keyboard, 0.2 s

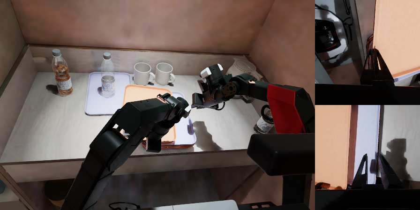R 237 564 570, -26 87 42, 97 23 12, 19. L 53 612 420, -16 95 26, -1 -26 96, 2. Camera 719, 10 71 70, 99 -14 0

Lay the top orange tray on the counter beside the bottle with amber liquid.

R> d3 f22 w5 k2 j2 x1 L> x2
